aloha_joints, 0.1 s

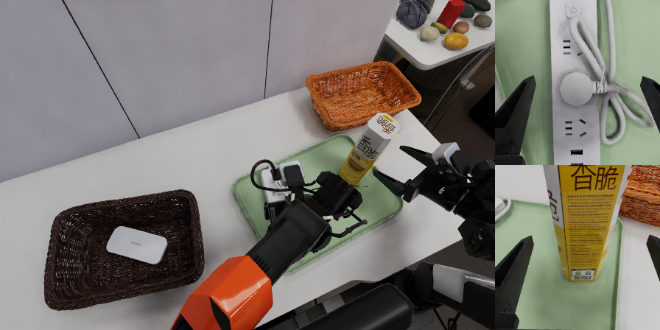R joints -36 67 -8 -39 49 -16, 253 -353 139, 93 25 -26, 26 -96 2, 94. L joints -68 138 -128 51 33 -47, 281 -116 73, 61 -17 -78, -22 -98 4, 89. Camera 80 68 666, 47 -20 -86, -39 -92 0
[-1.192, 2.406, -2.240, 0.891, 0.569, -0.825, 0.94, -0.629, 1.165, -0.136, -0.684, 0.863, -0.286, 0.99]

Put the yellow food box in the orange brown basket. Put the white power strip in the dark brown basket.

[-1.164, 2.438, -2.228, 0.853, 0.551, -0.815, 0.95, -0.500, 1.281, -0.102, -0.844, 0.768, -0.242, 0.99]
